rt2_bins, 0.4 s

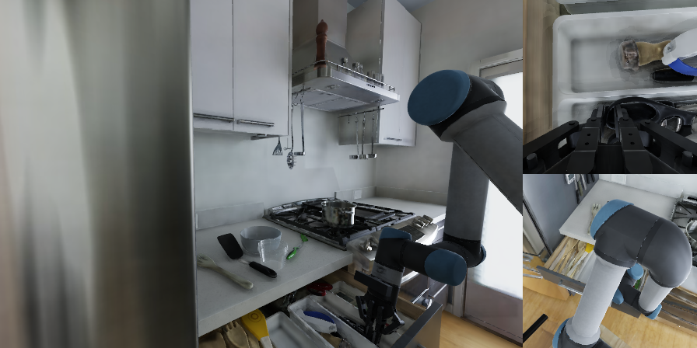R 350 239 -113, -7 35 -93, 98 19 0, 12. Camera -65 718 379, 94 -34 -7, -34 -94 0

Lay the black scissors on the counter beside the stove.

0 127 128 146 128 128 128 255
